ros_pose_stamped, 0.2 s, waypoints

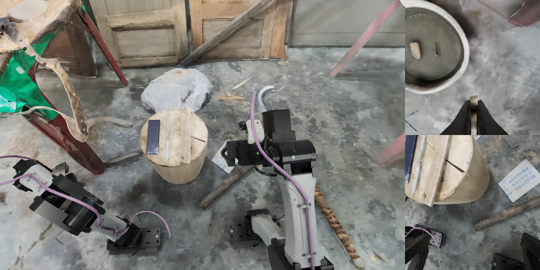R 175 -154 358, 44 42 -79, 19 -91 -38, 89. L 179 465 105, 13 -1 -99, 41 -91 6, 4. Camera -127 -43 968, 52 -1 -85, -6 -100 -2
right_pose: {position: {x: 0.1749, y: -0.1540, z: 0.3581}, orientation: {x: -0.945, y: -0.045, z: -0.244, w: 0.213}}
right_gripper: {position: 0.0893}
left_pose: {position: {x: 0.1786, y: 0.4652, z: 0.1047}, orientation: {x: 0.975, y: 0.211, z: 0.062, w: 0.018}}
left_gripper: {position: 0.0044}

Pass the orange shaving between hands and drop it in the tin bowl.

right_pose: {position: {x: 0.1749, y: -0.1538, z: 0.3582}, orientation: {x: -0.945, y: -0.045, z: -0.244, w: 0.213}}
left_pose: {position: {x: 0.1866, y: 0.5063, z: 0.0889}, orientation: {x: 0.976, y: 0.214, z: 0.042, w: 0.011}}
left_gripper: {position: 0.0000}
